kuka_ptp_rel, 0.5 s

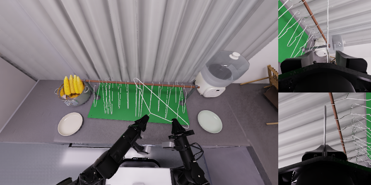R joints 38 51 -51 -81 28 9, 291 -196 356, 98 17 4, -1 32 -95, 2. L joints -59 87 -106 28 47 78, 283 -31 409, 76 -59 -26, 4 -36 93, 47. Camera 150 -9 865, 53 0 -85, 0 -100 0

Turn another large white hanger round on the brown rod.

R: GRIP(0.0)
L: PTP_REL {A1 0.15, A2 0.22, A3 0.07, A4 -0.15, A5 -0.44, A6 0.15}
L: GRIP(0.0)
